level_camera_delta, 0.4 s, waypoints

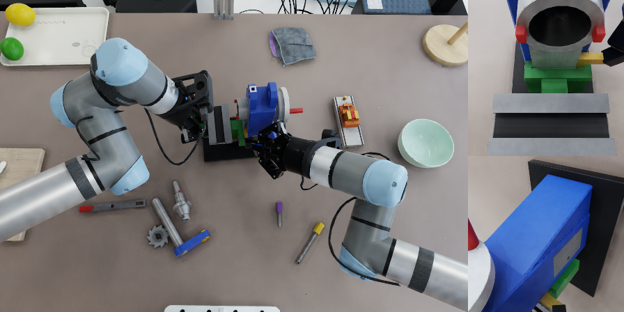R 52 652 270, -70 56 45, 2 64 -76, 14. L -67 687 324, 39 92 4, 9 0 -100, 27. Camera 774, 1 94 34, 100 -1 0

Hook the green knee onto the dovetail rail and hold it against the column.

R500506500500500500486 L500500500500500500473
